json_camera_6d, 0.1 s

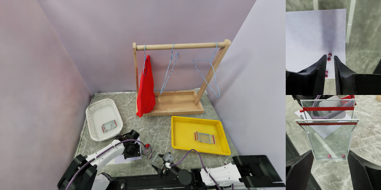R 81 390 697, -78 -29 55, 59 -63 50, 66. L -86 405 794, 24 63 74, 6 75 -66, 14. Camera 893, -3 -66 -75
{"right": {"position": [0.081, 0.390, 0.697], "rotation": [-0.197, -0.716, -0.669, 0.589, -0.633, 0.503], "gripper": 0.066}, "left": {"position": [-0.086, 0.405, 0.794], "rotation": [0.969, -0.204, -0.139, 0.063, 0.749, -0.659], "gripper": 0.014}}

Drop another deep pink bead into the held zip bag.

{"right": {"position": [0.081, 0.390, 0.697], "rotation": [-0.199, -0.716, -0.669, 0.589, -0.633, 0.502], "gripper": 0.054}, "left": {"position": [-0.085, 0.411, 0.803], "rotation": [0.969, -0.204, -0.142, 0.063, 0.752, -0.656], "gripper": 0.014}}
